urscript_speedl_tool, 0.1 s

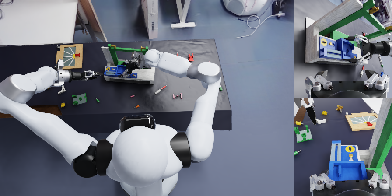R -204 1071 584, -77 63 8, 9 -1 100, 80. L -313 985 502, 77 57 29, 62 -77 -12, 90. Camera 1167, -1 94 34, 100 1 0

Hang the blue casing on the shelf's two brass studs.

speedl(in_tool([-0.009, -0.002, 0.002, 0.00, 0.00, 0.00]), a=5) # right
rq_move(0) # right
speedl(in_tool([-0.058, -0.108, -0.081, 0.54, 0.38, 0.01]), a=5) # left
rq_move(0) # left
